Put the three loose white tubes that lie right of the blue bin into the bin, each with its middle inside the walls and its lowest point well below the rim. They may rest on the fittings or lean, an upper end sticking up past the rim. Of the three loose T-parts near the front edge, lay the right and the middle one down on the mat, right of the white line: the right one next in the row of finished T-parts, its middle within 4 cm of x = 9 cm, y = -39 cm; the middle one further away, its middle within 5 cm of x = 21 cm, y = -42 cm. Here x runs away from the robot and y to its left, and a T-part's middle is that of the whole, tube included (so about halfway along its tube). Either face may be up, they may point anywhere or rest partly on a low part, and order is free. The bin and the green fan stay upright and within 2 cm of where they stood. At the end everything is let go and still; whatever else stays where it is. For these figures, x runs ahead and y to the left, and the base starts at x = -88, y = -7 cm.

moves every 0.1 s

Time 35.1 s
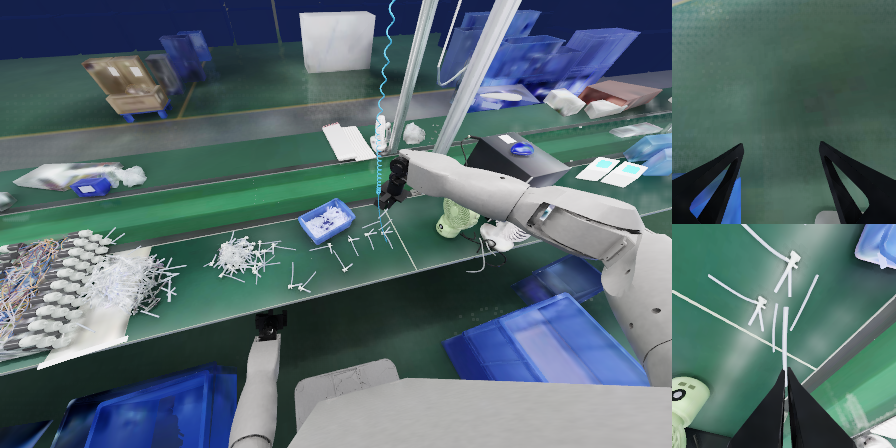C553 R556660389499600501426499567003e624588306 L425762311479576561598517513089e462654195 E488553

hold
R501503498
hold
hold
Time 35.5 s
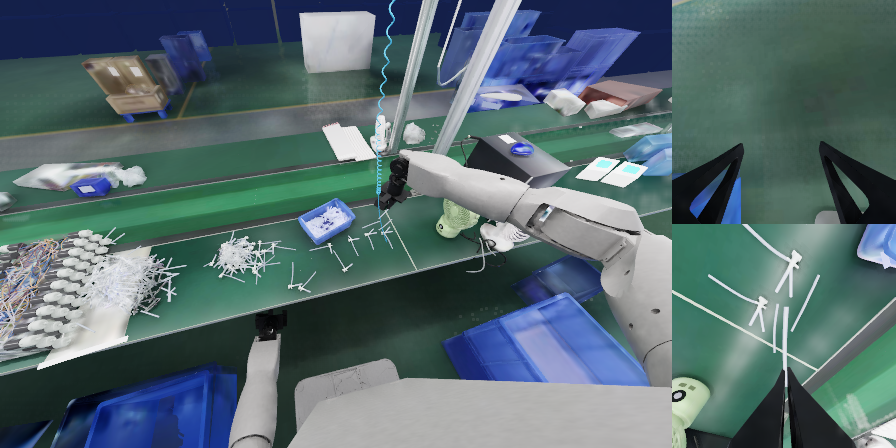C553 R556661389499600501426499567003e624588306 L425762311479576561598517513089e462654195 E488553

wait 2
R488499500500502500498
R476499499500504500498
R465499498500506501498
R459499497500507501498
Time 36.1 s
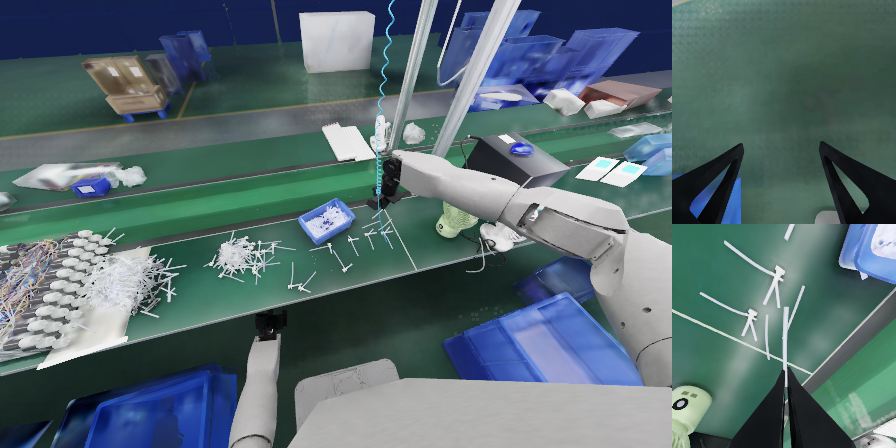C553 R548660388500600501431499572003e620590308 L425762311479576561598517513089e462654195 E488553

R460499497500508500498
R461499497500509500498
R462499498500510501498
R462498498500510501498
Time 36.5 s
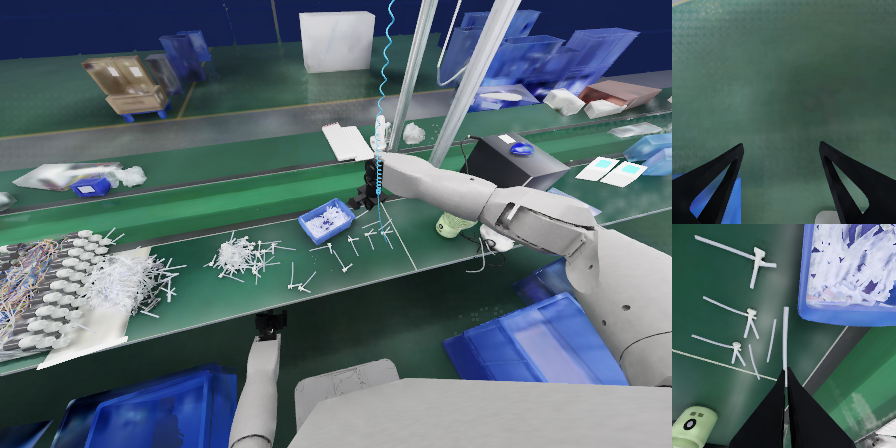C553 R534660387500600501441499581003e610592311 L425762311479576561598517513089e462654195 E488553

R462498498500510500498
R461499497500509500498
R460498498500509501498
R461497498500509501498
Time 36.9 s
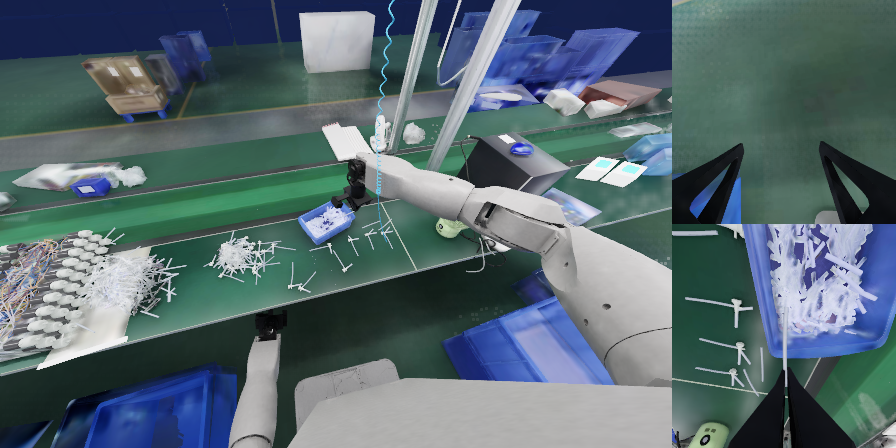C553 R520660386500600501453499588003e600594313 L425762311479576561598517513089e462654195 E488553

R464498498500508500498
R465499498500507500498e473496508
R468502499500505500498e475497507
R473503500500503500498
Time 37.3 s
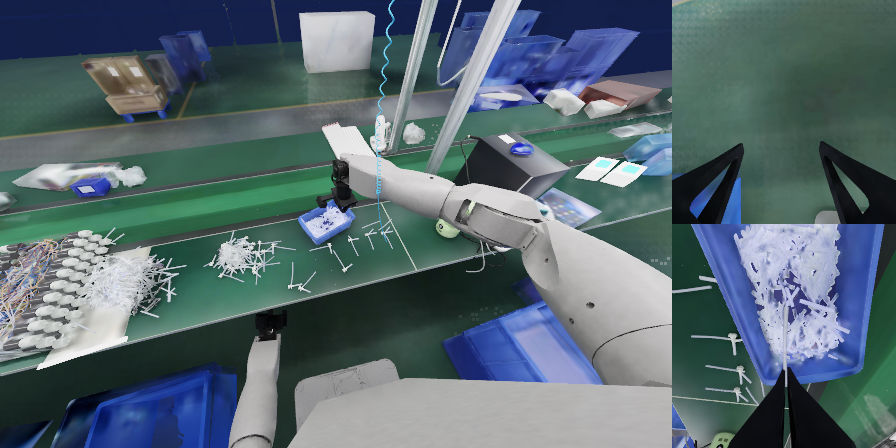C553 R507661384500600499461501592003e590594316 L425762311479576561598517513089e462654195 E488553

R483503502
R490507501
R493510501
R495512501
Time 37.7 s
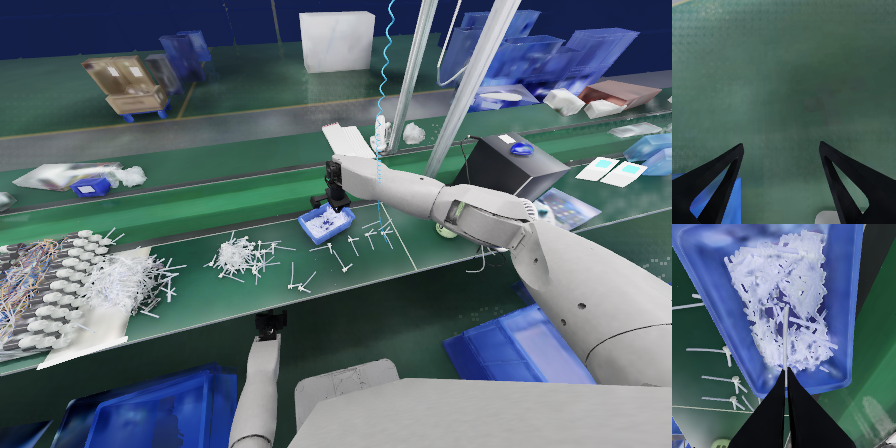C553 R503663385500600500462500593003e585595316 L425762311479576561598517513089e462654195 E488553

R496511500
R497509500
R497508500
R498507500
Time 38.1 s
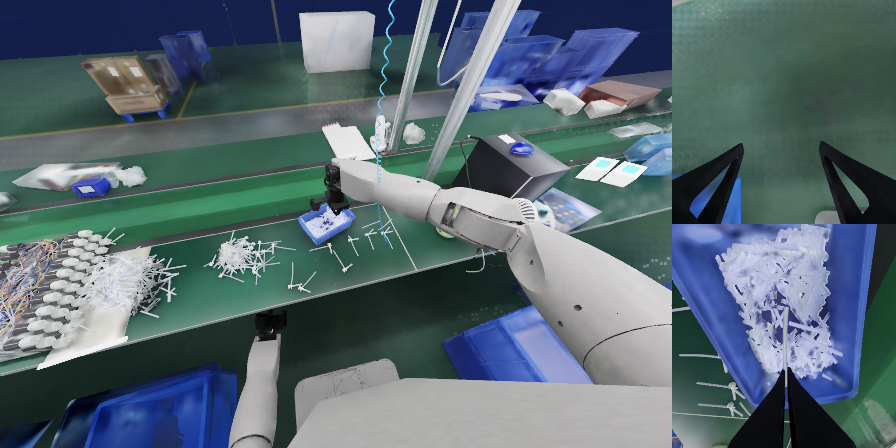C553 R502666385500600499462500593003e584597316 L425762311479576561598517513089e462654195 E488553

R500507500
R500508500
R500505500501500500516
R499502500501500500516
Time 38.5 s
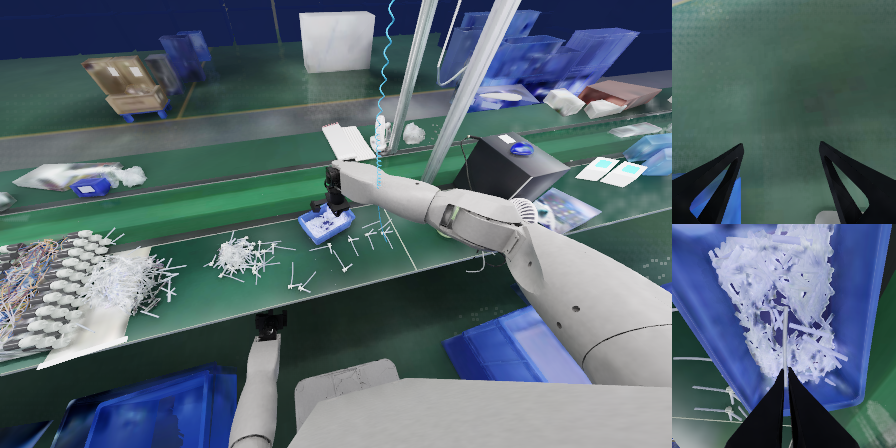C553 R502668385500600500462500593010e584597315 L425762311479576561598517513089e462654195 E488553

R500501501500501500512
hold
hold
hold
R500491501
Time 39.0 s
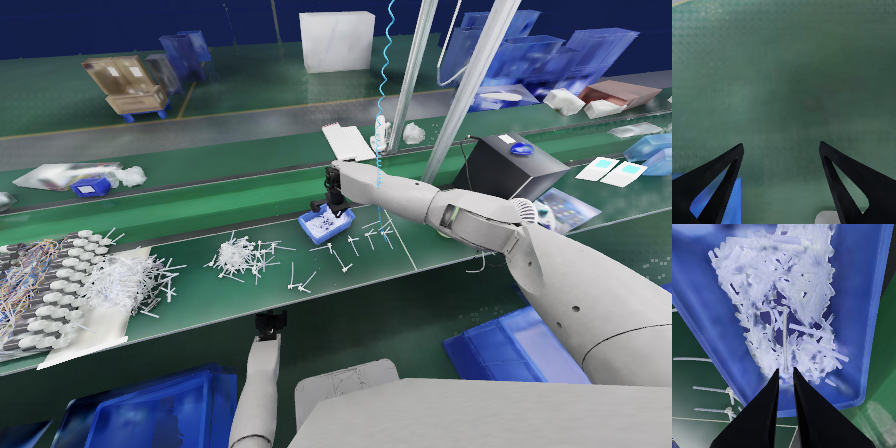C553 R502668385500600500463500593016e584597315 L425762311479576561598517513089e462654195 E488553

R501483501
R513479501501499500500
R524476502501497500500
R537486504500496500500
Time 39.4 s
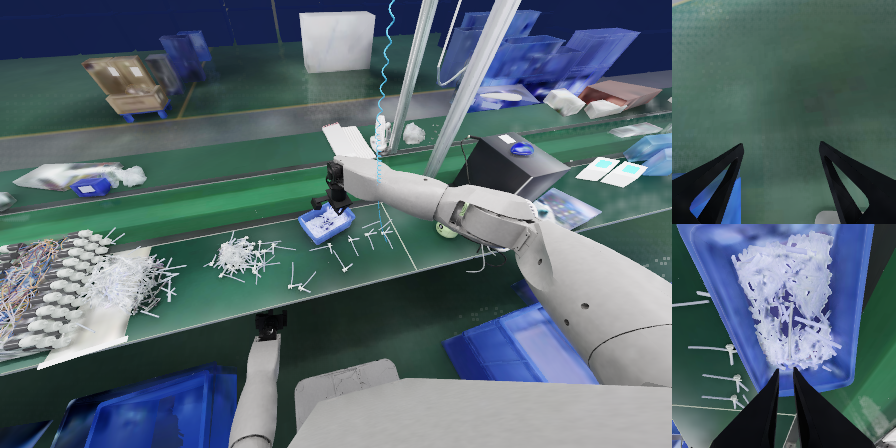C553 R506661384499600501459499591016e590595316 L425762311479576561598517513089e462654195 E488553

R543497505500495500500
R543503503500494500500
R542506500499492500500
R540507499499491499500
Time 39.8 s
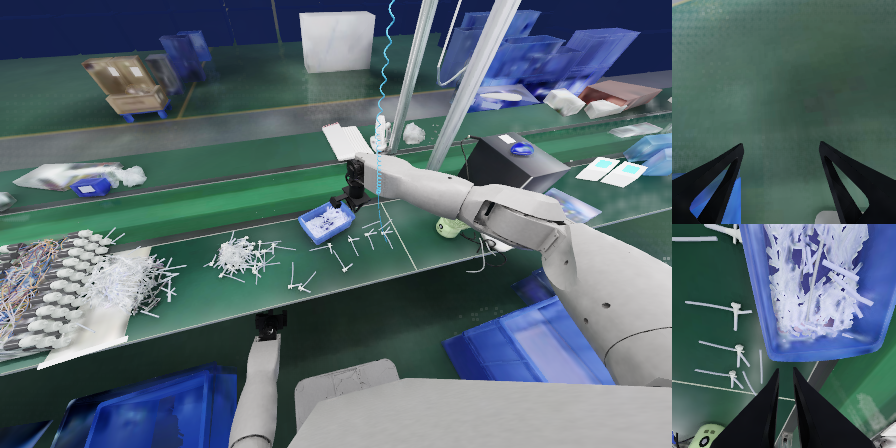C553 R522661385500600500450500587016e602593314 L425762311479576561598517513089e462654195 E488553

R539506500500492499500
R539504501500492500506
R540505501500491500506
R541506501500491499505
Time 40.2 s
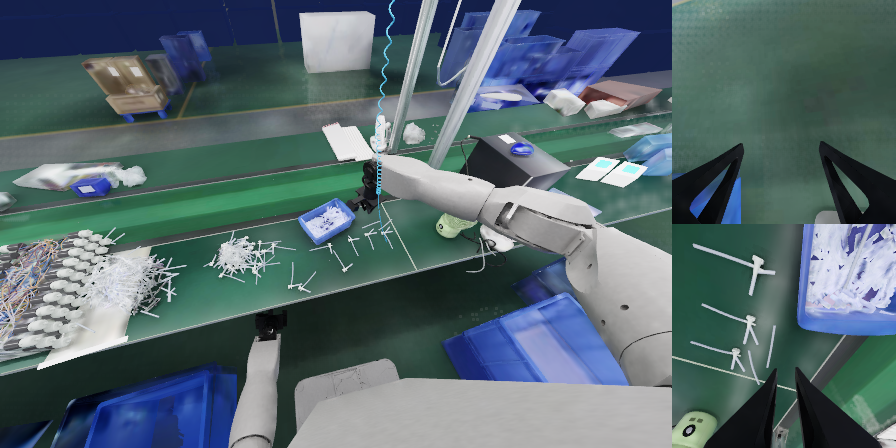C553 R536662386500600500439499579021e612591310 L425762311479576561598517513089e462654195 E488553

R540506500500492499500
R537505500500493500500
R534504500500494500500
R523503500500497500500
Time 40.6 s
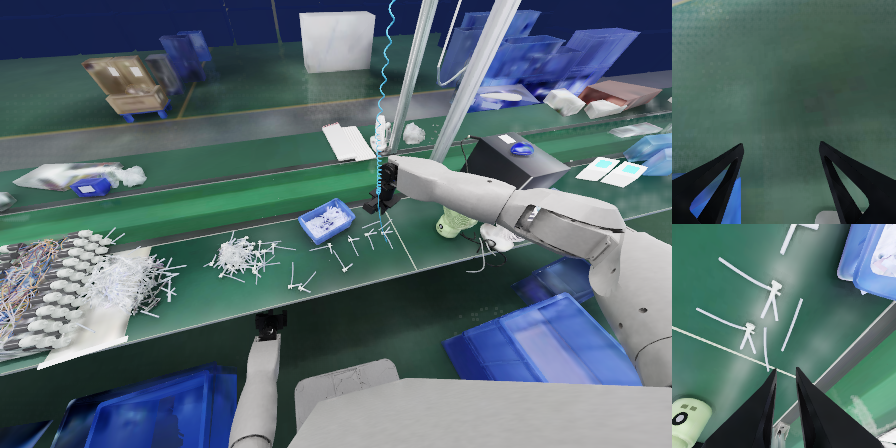C553 R549664386500600500432499573022e621590307 L425762311479576561598517513089e462654195 E488553

R518503500500498500500
R517503500500497500500
R515502499500497500500
R513502499
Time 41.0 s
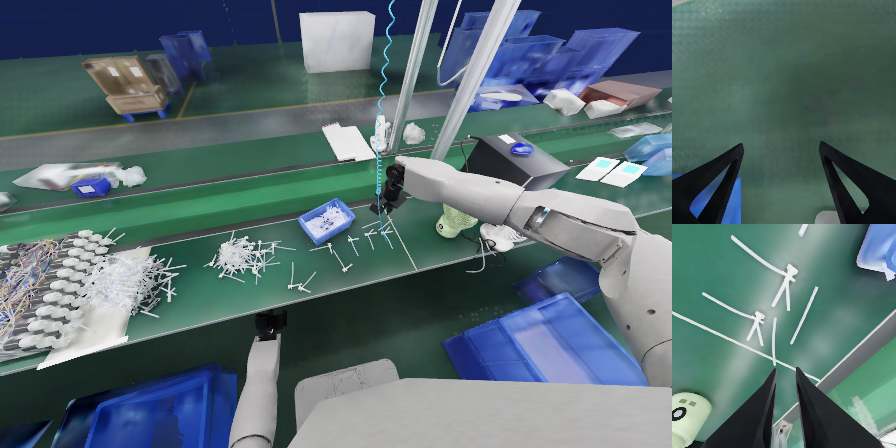C553 R554664386499600500429499570022e624589305 L425762311479576561598517513089e462654195 E488553

R514502500
R512503500500499499500
R509502500
R508502500
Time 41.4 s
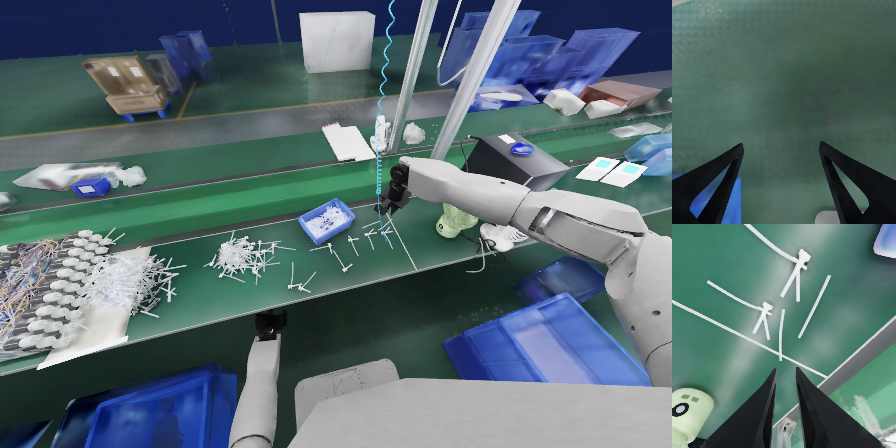C553 R557665386500600500428500570022e626589304 L425762311479576561598517513089e462654195 E488553

R509502500
R510502500
R507502499
R503501499
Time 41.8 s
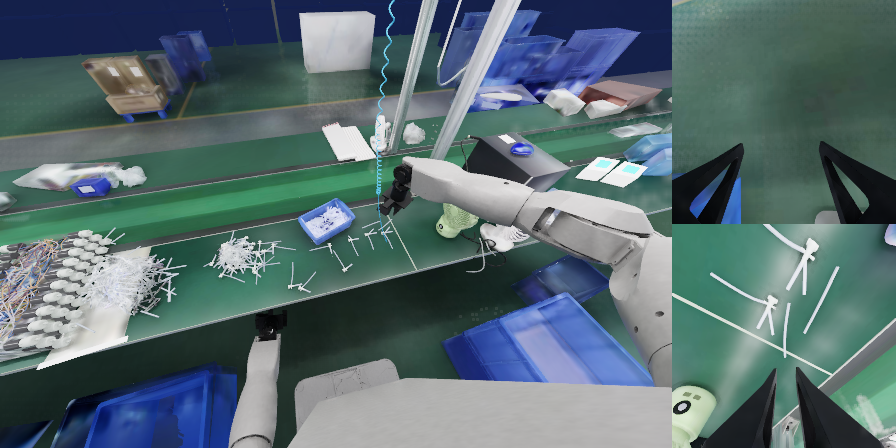C553 R560665386500600500429500570022e627589304 L425762311479576561598517513089e462654195 E488553

hold
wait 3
R500508499
R500514499
R500523497
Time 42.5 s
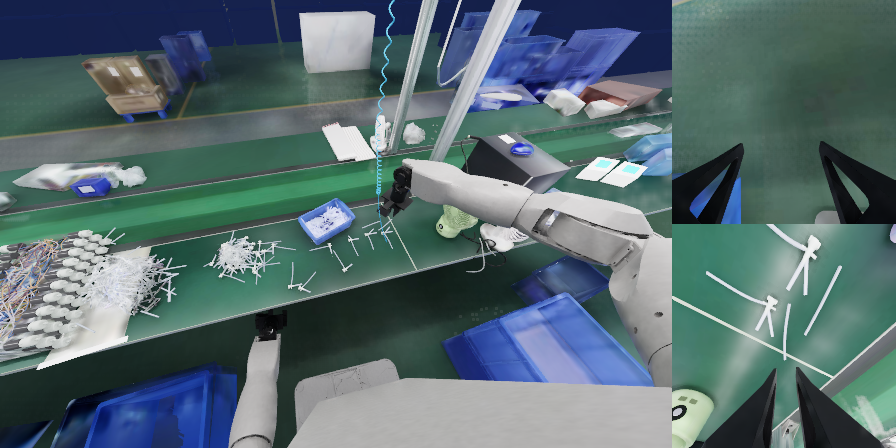C553 R560668386500600501428499570022e627589303 L425762311479576561598517513089e462654195 E488553

R500529497
R498525497
R498520497
R499513500
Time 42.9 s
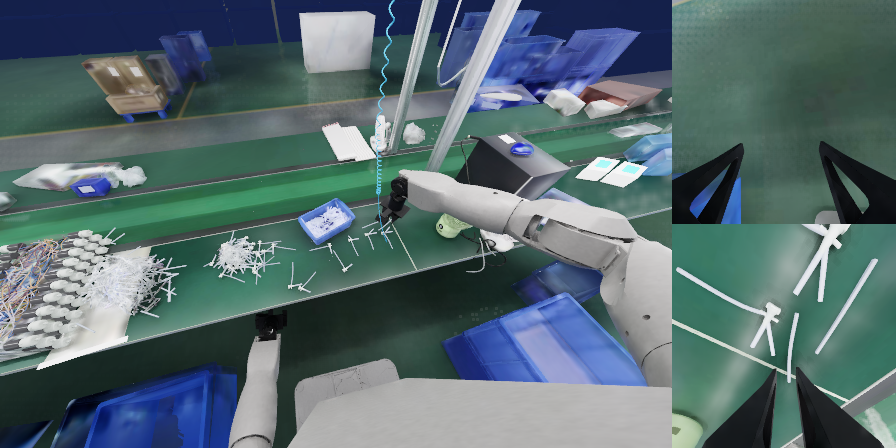C553 R560678384500600500428500570022e625593303 L425762311479576561598517513089e462654195 E488553

R500510501
R499507501
R499506501
R499504500500499500477
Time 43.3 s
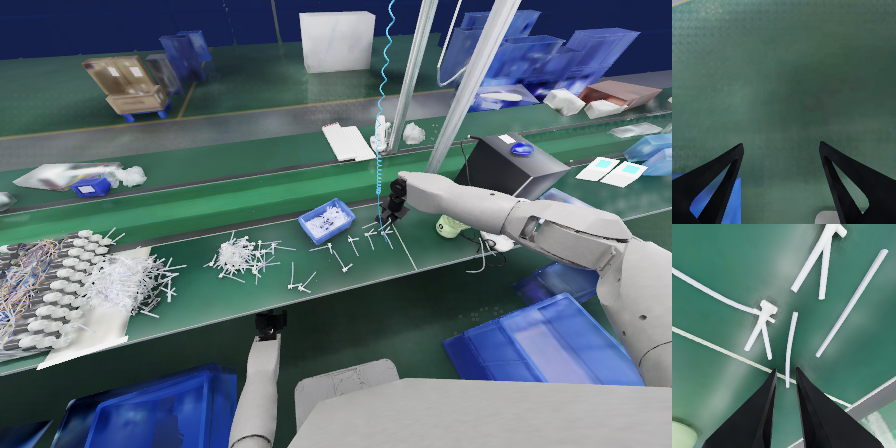C553 R560679385500600500428500570017e624594303 L425762311479576561598517513089e462654195 E488553

R499503500500499500477
R498503501501499501489
R498503501
R498503501
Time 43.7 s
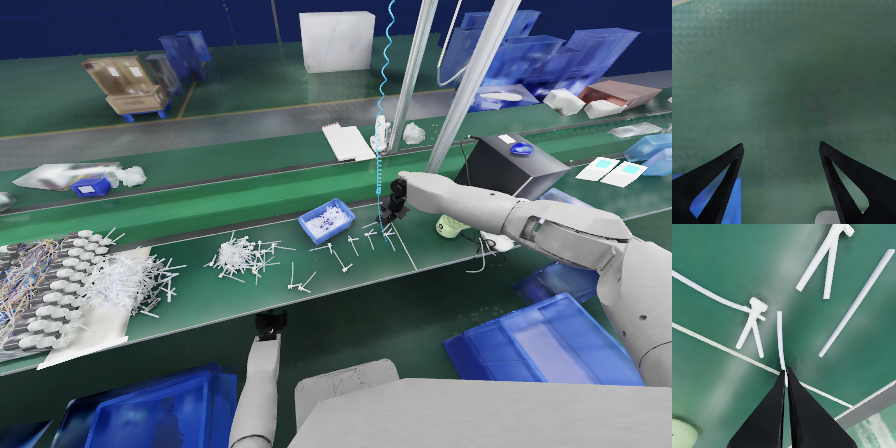C553 R561679385500600500428501569004e624594303 L425762311479576561598517513089e462654195 E488553

R498503501
R498496501
R498489501
R499479501
R500471500
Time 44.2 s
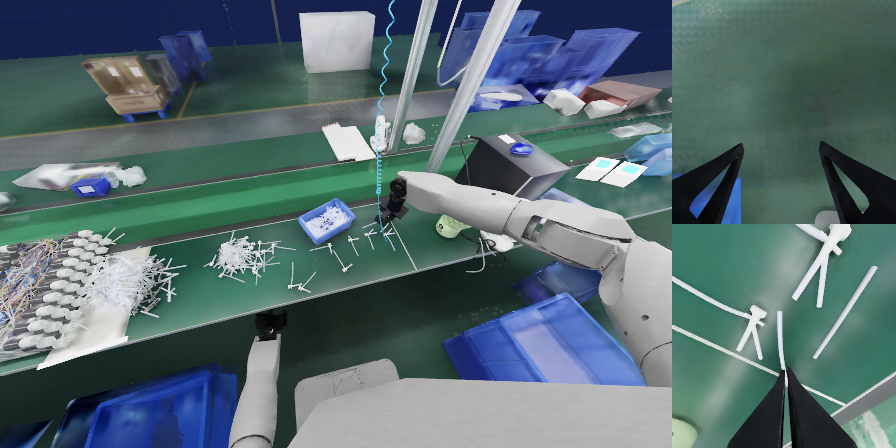C553 R559678384499600501427499568003e625593303 L425762311479576561598517513089e462654195 E488553

R503465503
R503463504
R502467502
R502471501e505494500
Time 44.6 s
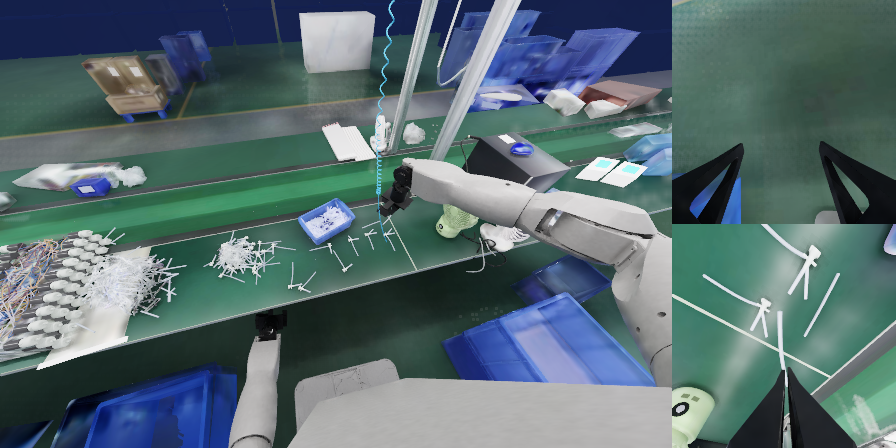C553 R559664385499600501427499568003e628588303 L425762311479576561598517513089e462654195 E488553

R502483501e502499499
R502494500
R503502497
R502502497
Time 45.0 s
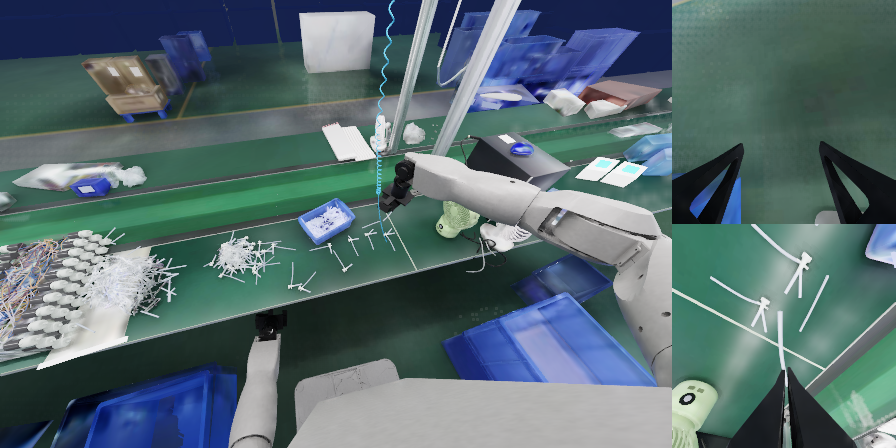C553 R559660385498600501427498569003e629588303 L425762311479576561598517513089e462654195 E488553

R502499499
R502498500
hold
hold
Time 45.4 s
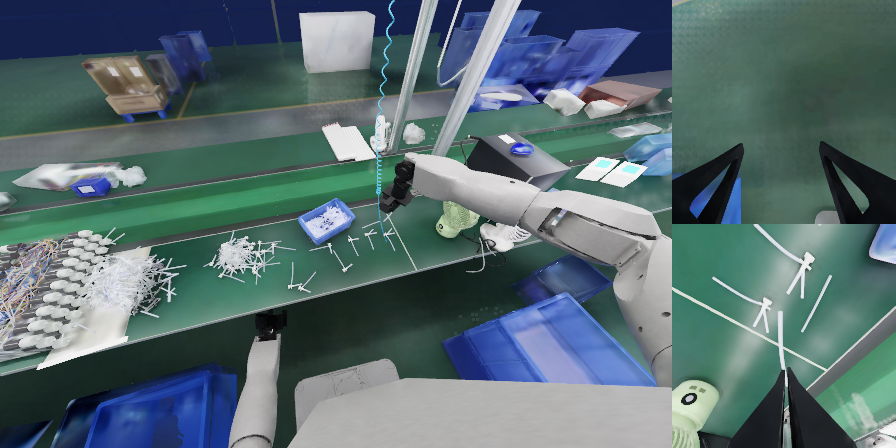C553 R559661385499600501427499569003e628588303 L425762311479576561598517513089e462654195 E488553

hold
R488500499499503500497
R476500498499505500497
R464500498500505500497
R456499497500505501497
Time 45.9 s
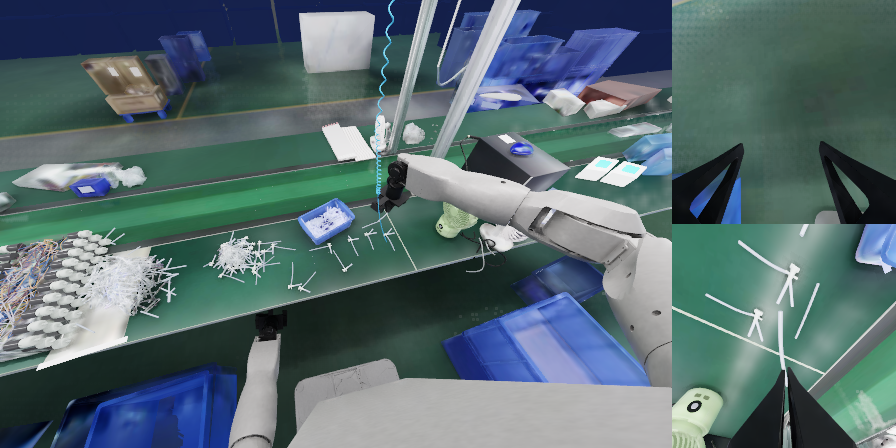C553 R552661384500600500433500574003e624590305 L425762311479576561598517513089e462654195 E488553

R456498497500507501497
R458498498500508501497
R459498499500509500497
R459498498500509500497
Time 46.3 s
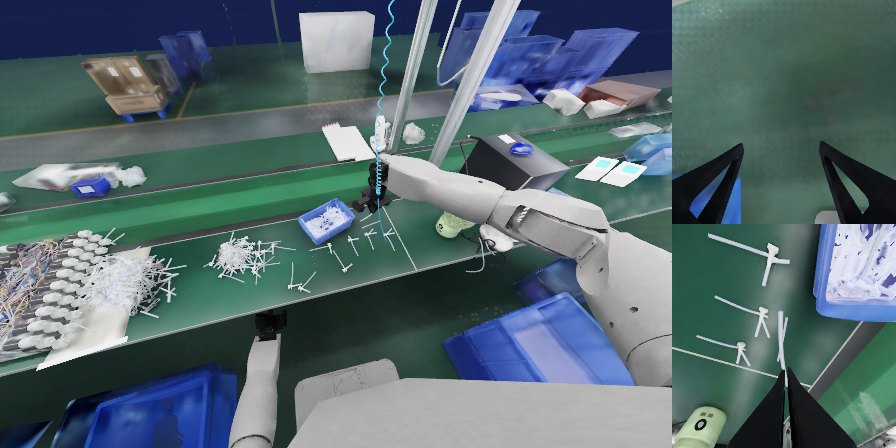C553 R537661383500600500443500582003e615592309 L425762311479576561598517513089e462654195 E488553

R458497497500508501497
R458498498500508501497
R460498499500508501497
R459498498500508500497
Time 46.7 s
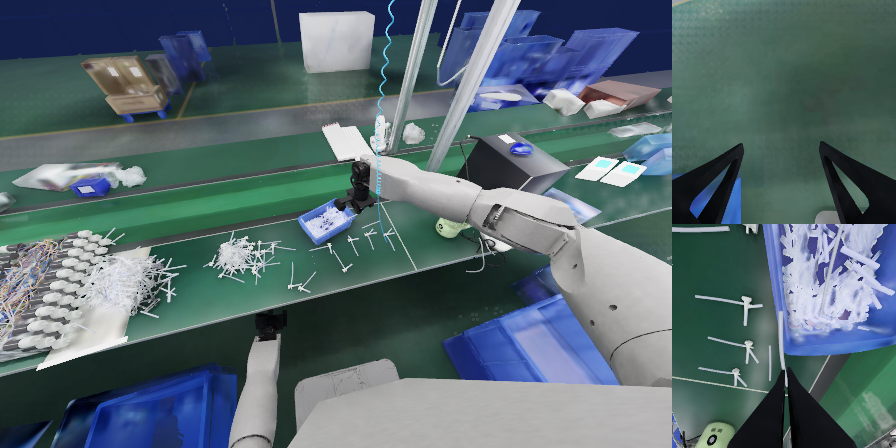C553 R524661383500600500452500588003e605594312 L425762311479576561598517513089e462654195 E488553

R460498497500507500497
R460498498501506501497
R465502498501504501497e474498507
R471506498500503500497e477498506
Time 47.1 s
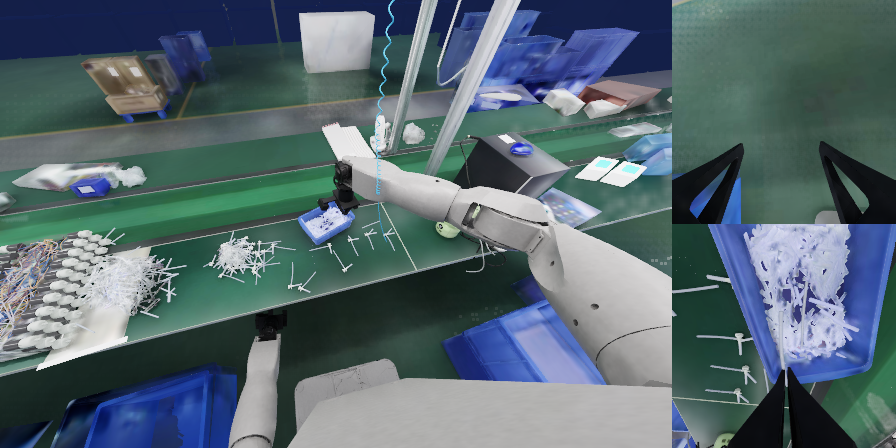C553 R509661381500600500461500592003e594595315 L425762311479576561598517513089e462654195 E488553

R482503500
R487505502
R490509501
R491510501
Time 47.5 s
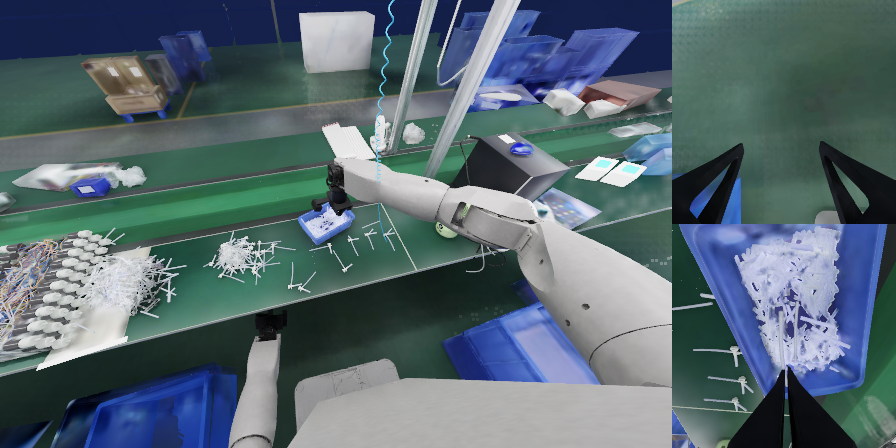C553 R504663381500600500462500593003e589595316 L425762311479576561598517513089e462654195 E488553

R493510499
R496510499
R496509498
R497507499
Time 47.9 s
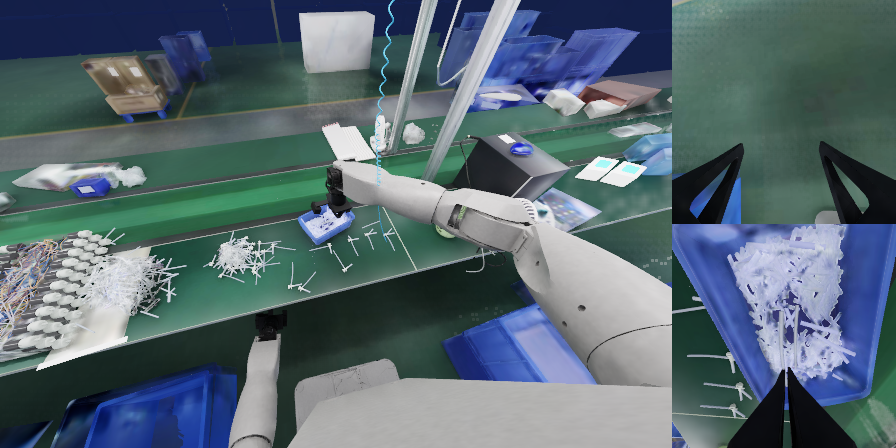C553 R504666381500600500463500593003e588597315 L425762311479576561598517513089e462654195 E488553

R498507500
R498508500
R498506500500500500515
R498503499500500500515
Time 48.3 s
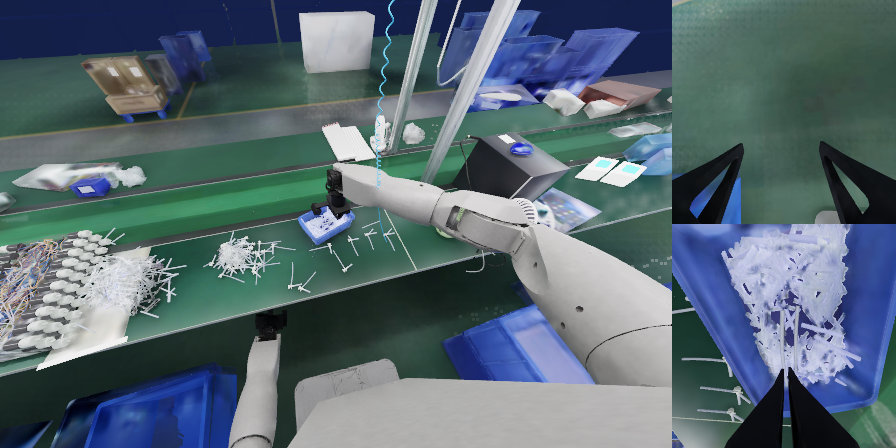C553 R504668382500600500463500593005e587598315 L425762311479576561598517513089e462654195 E488553

R498501499501500500512
hold
hold
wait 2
R501492500
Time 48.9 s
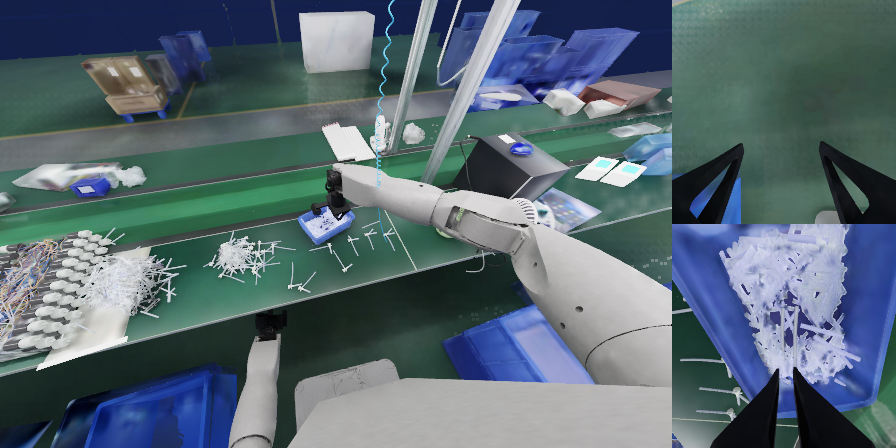C553 R503668382500600500463500593016e587598315 L425762311479576561598517513089e462654195 E488553

R502483500
R512476501500499501500
R524473504
R536482507
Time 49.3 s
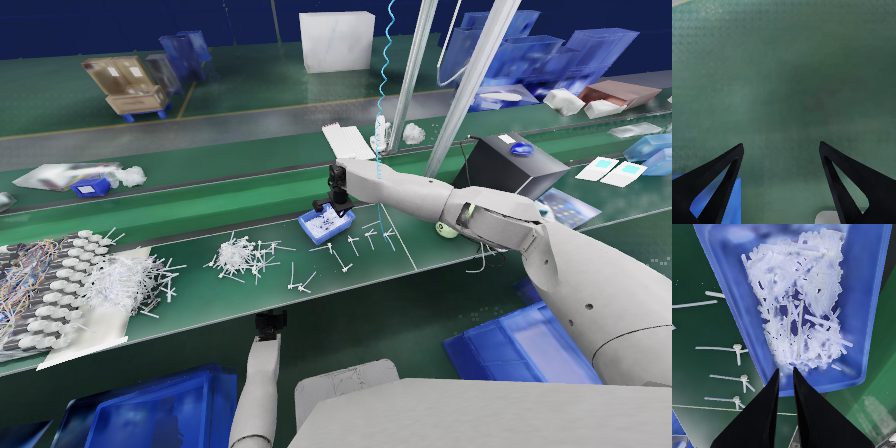C553 R507661381499600501461499592016e593595315 L425762311479576561598517513089e462654195 E488553

R541492507500500499500
R541498504
R541500502499499500500
R539500500499499500506
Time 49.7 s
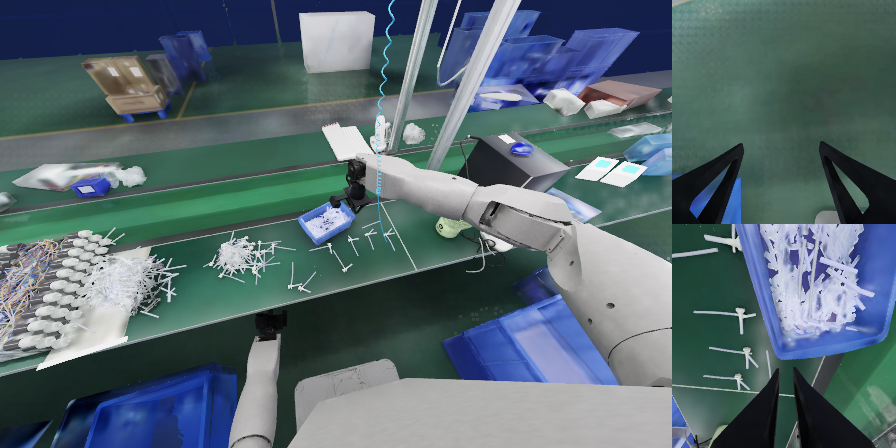C553 R523659383500600501460499592017e604592313 L425762311479576561598517513089e462654195 E488553

R540501501500499500506
R537500503500499500506
R534500502
R521499501
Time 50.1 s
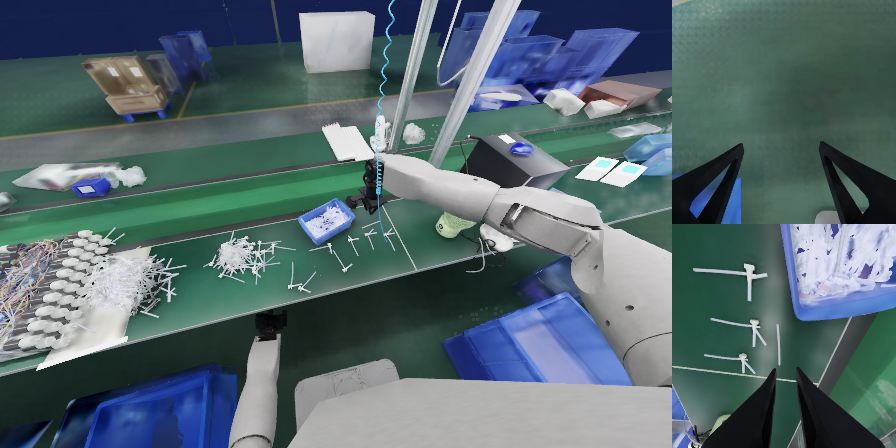C553 R537660384501600500459500591023e614591310 L425762311479576561598517513089e462654195 E488553

R516501501e512494497
R515503501e511494497
R514503500
R510503502
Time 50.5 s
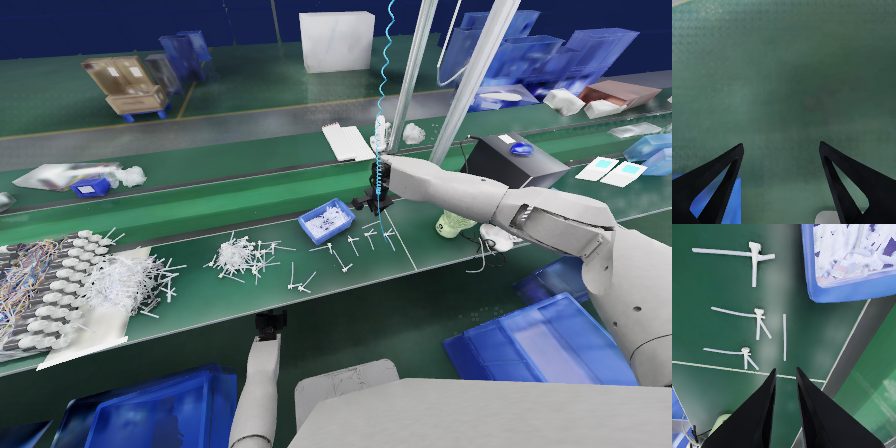C553 R542662383501600500459500591023e617590309 L425762311479576561598517513089e462654195 E488553

R509505502
R506505501500499501500
R505506500
R503507500
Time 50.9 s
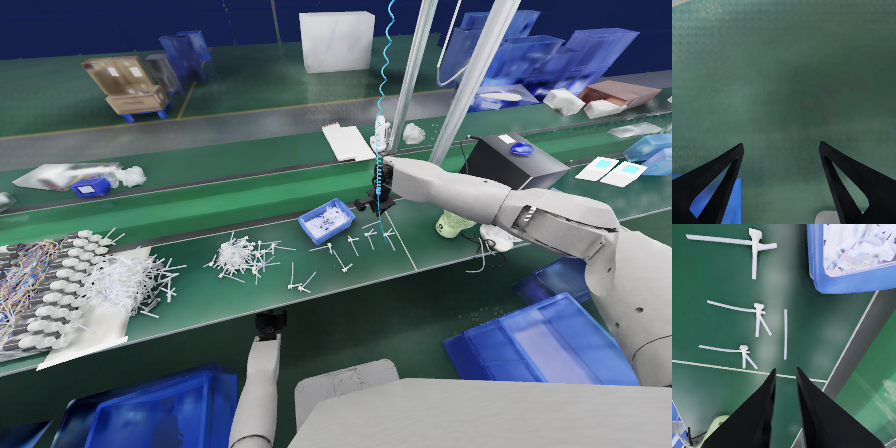C553 R543664383500600500458500591023e619591308 L425762311479576561598517513089e462654195 E488553

R503507501
R501506501
R500504500
hold
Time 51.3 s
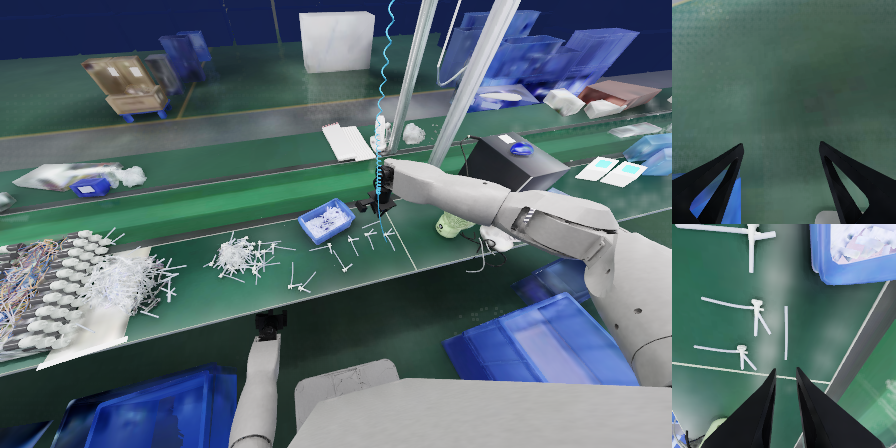C553 R545666384500600500458500591023e619591307 L425762311479576561598517513089e462654195 E488553

hold
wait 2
R498506500
R497513499
R496522498
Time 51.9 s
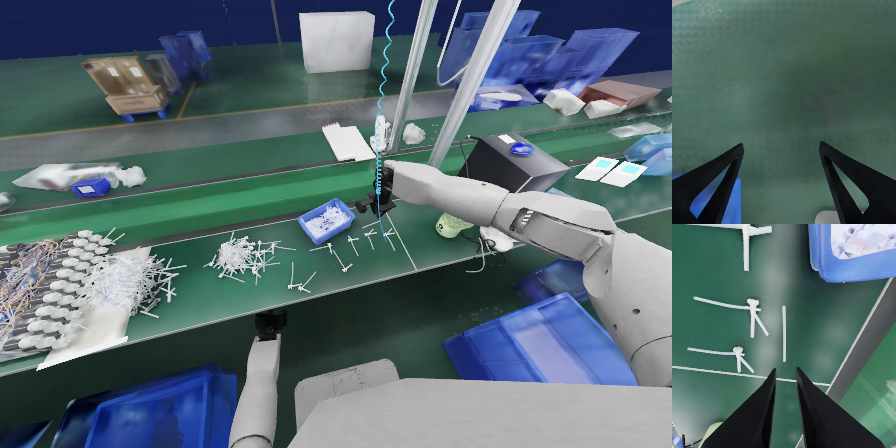C553 R544668384500600501459499591023e618592307 L425762311479576561598517513089e462654195 E488553

R494527496
R496526496
R497521496
R499514499
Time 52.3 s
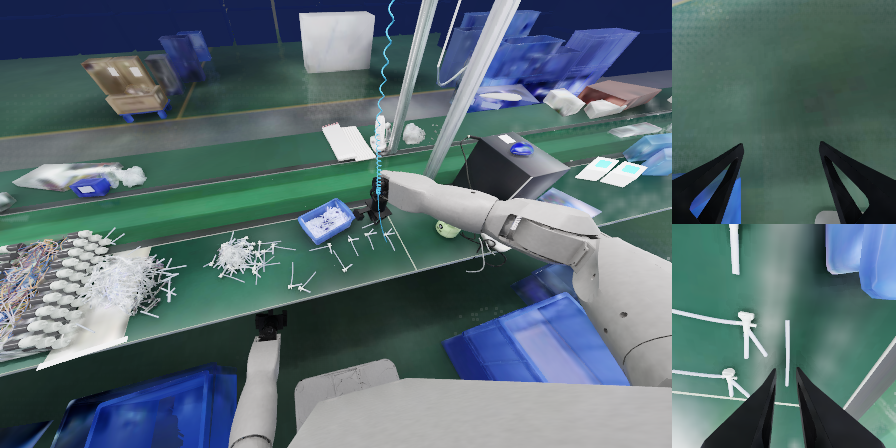C553 R543677383499600500458500591023e615596307 L425762311479576561598517513089e462654195 E488553

R500510500
R500507501
R500506500
R499504500500500500476
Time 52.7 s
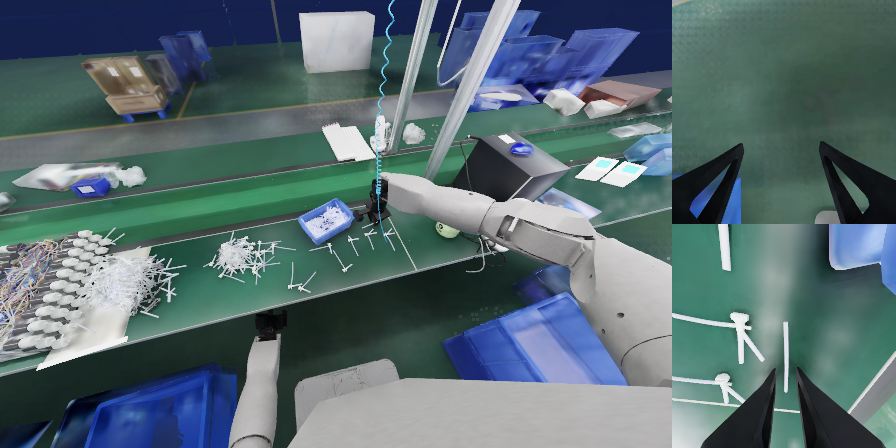C553 R543679383499600500459500591017e614597306 L425762311479576561598517513089e462654195 E488553

R499503500500500499476
R499503501501500500489
R498503502
R498503502
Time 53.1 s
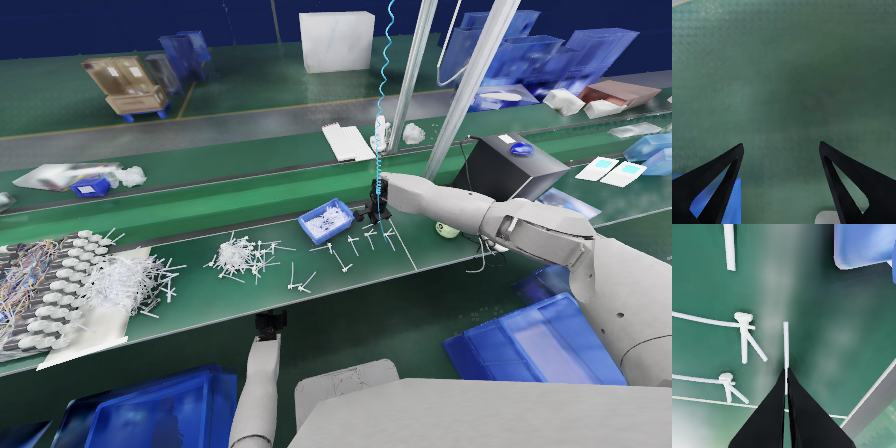C553 R543679383500600498459501591002e614597307 L425762311479576561598517513089e462654195 E488553

R498503502
R498496502
R498490502
R500480502
R501472501
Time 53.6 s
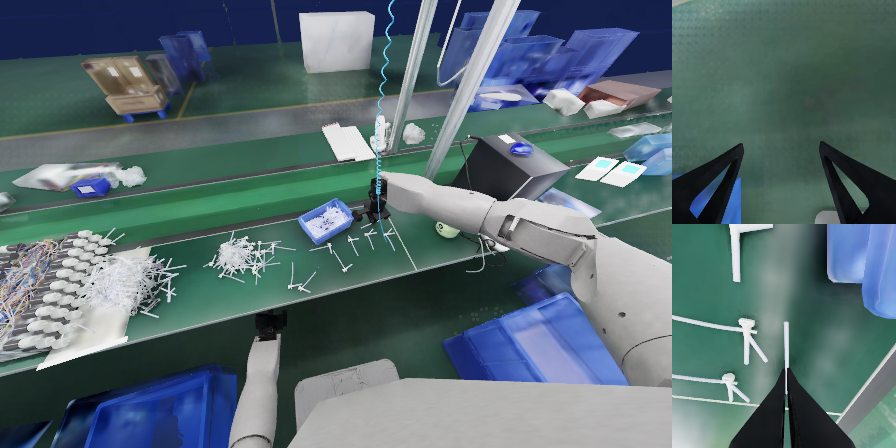C553 R542676382499600500458500591002e615596307 L425762311479576561598517513089e462654195 E488553

R503466503
R503465504
R501468503
R501472502
